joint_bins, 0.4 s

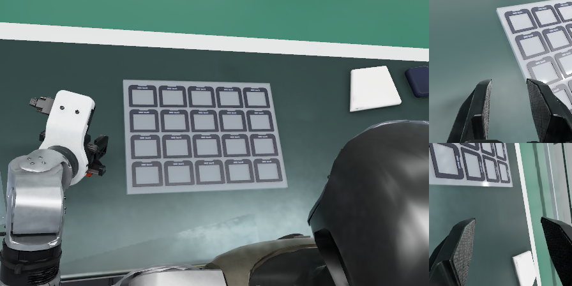R joints 26 -16 -32 -30 -24 -36 53, 196 -185 99, 78 45 -44, 55 -17 81, 56. L joints -4 42 26 -34 -36 81 -31, 261 206 78, 62 -37 -69, -35 -92 18, 30. Camera -4 201 706, 36 -26 -90, -10 -97 24

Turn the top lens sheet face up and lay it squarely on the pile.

127 134 127 141 96 88 104 170 116 126 110 145 130 122 138 92
